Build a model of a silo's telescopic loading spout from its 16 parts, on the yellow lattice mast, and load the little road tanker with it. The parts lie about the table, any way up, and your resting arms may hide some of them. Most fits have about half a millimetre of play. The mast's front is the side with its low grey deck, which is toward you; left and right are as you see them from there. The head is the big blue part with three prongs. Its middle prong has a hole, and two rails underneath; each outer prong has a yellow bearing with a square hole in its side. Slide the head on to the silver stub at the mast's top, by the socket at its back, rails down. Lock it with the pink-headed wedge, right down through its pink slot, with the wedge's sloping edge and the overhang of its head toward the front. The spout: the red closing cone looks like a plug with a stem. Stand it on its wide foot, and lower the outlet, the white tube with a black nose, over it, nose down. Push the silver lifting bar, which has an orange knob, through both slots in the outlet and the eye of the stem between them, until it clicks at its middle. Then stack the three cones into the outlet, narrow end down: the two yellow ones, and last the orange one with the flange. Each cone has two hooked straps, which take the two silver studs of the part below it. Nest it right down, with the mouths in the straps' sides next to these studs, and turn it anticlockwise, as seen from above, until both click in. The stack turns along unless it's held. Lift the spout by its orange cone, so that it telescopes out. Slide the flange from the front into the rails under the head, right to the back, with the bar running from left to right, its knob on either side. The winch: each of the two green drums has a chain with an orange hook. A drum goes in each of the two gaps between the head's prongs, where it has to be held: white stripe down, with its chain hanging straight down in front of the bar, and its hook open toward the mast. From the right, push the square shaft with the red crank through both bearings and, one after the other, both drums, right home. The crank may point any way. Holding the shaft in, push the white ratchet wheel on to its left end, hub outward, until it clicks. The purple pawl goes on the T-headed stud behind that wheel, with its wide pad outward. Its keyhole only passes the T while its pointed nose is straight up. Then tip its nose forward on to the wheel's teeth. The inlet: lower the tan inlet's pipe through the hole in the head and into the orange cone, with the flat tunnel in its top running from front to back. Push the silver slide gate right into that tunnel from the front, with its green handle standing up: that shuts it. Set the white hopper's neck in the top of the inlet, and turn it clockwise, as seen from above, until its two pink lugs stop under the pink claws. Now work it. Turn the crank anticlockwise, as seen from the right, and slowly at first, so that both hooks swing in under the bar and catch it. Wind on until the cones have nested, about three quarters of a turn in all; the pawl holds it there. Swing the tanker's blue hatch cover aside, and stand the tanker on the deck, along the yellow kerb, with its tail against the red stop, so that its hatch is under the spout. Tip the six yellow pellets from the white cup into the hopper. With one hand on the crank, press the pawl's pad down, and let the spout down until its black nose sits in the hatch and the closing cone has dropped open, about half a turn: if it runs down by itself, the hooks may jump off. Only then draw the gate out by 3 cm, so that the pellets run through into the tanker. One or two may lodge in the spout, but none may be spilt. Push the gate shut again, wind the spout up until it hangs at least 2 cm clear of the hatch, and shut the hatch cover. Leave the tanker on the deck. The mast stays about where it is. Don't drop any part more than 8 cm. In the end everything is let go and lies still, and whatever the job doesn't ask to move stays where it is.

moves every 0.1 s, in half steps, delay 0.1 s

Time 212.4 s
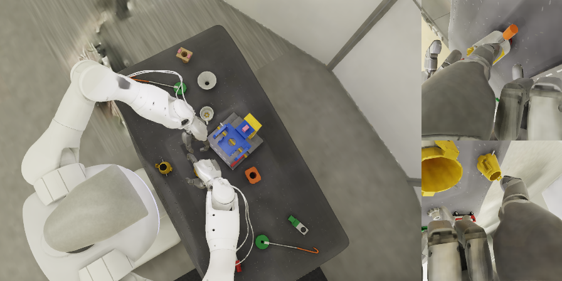C582 R477800263452588505490500400070e503724167 L484810285484581444591534523031e411710325

R473500504
R482500502
R482504502500504500494
R477508502500504500494
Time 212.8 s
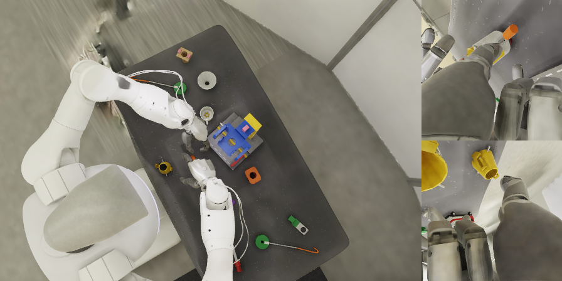C582 R472800264452588505489500401069e503724167 L484810285484581444591534523031e411710325

R475508503502504501500
R475508503
R475510503
R475510503500502500500
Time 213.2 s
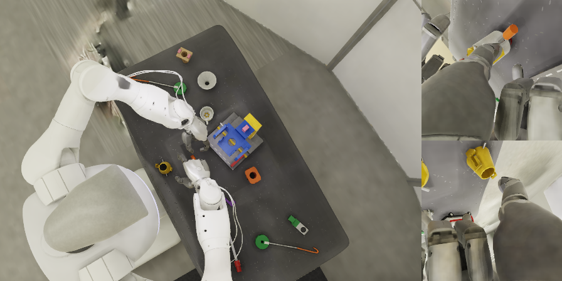C582 R467802264452587507486500401064e503725167 L484810285484581444591534523031e411710325

R475508503499504502500
R482506502
R486508503
R486512503
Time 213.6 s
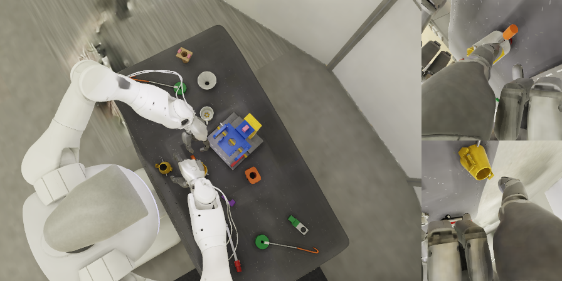C582 R462804264451587507485500401064e503726168 L484810285484581444591534523031e411710325

R487512501501502498500
R487510501
R489510502
R492510502500502500500
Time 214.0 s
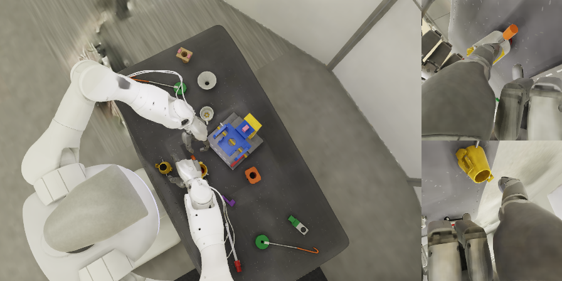C582 R460806265452587508484500401064e503728169 L484810285484581444591534523031e411710325

R492508502
R492508502
R494506501
R494506501
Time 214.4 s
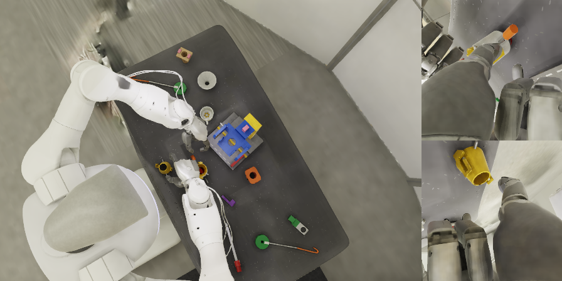C582 R458808265452587508483500401064e503729170 L484810285484581444591534523031e411710325

R494506501
R494506501500502500500
R494504501
R494504501
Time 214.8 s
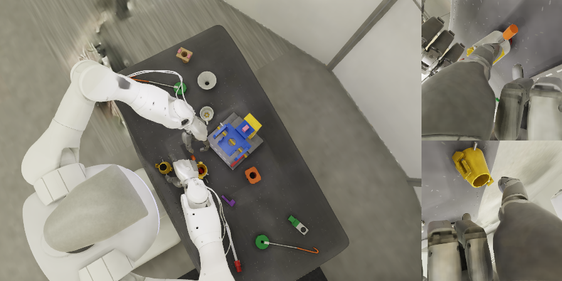C582 R457809265452587508483500402064e503730171 L484810285484581444591534523031e411710325

R494506501
R494506501
R494506501
R494506501502502501500
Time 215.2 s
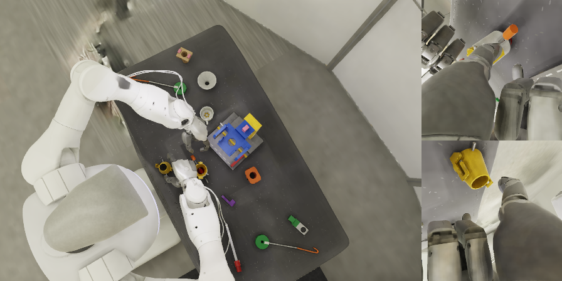C582 R455810265452587508483500402064e502731171 L484810285484581444591534523031e411710325

R494504501
R497504501
hold
hold
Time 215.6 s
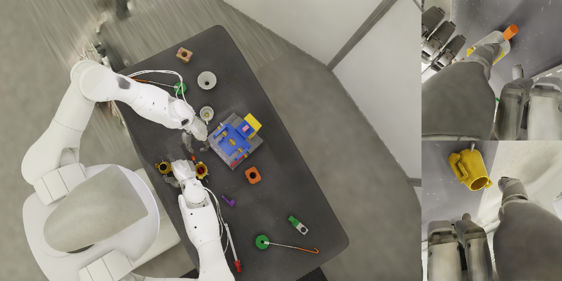C582 R454811265451587509482500402064e502732172 L484810285484581444591534523031e411710325

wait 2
R496508502
R491518503
R487520501
R488518500
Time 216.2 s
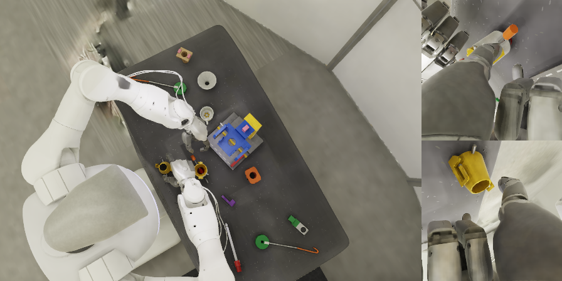C582 R453813266451587509482500402064e502733173 L484810285484581444591534523031e411710325

R492516502
R494510501
R494510501
R494512501
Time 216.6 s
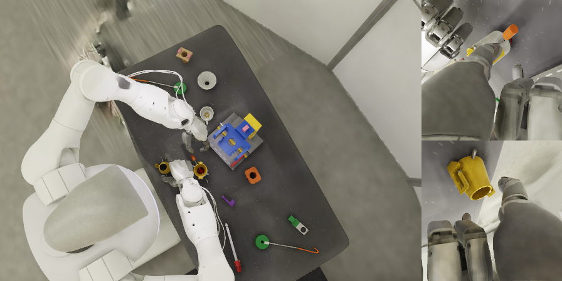C582 R451816266451587509482500402064e502735174 L484810285484581444591534523031e411710325

R493512500
R494510501
R494508501
R494508501
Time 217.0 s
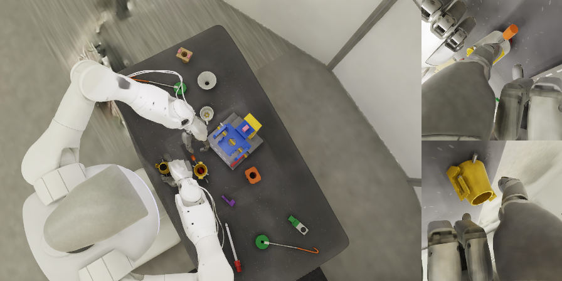C582 R450818266451587509482500402064e501736175 L484810285484581444591534523031e411710325

R494508501
R497508501
R497506501
R494506501
